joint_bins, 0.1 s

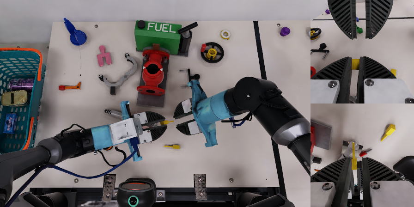R joints 18 85 -55 33 59 78, 230 -80 116, -1 49 -87, -96 -25 -12, 14. L joints -31 98 -24 51 -56 -10, 228 -28 91, 27 -90 -33, -96 -24 -13, 11. Camera 106 -15 709, 28 1 -96, 0 -100 -1

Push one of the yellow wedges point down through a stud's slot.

128 128 128 128 128 128 37 128 128 128 128 128 128 0
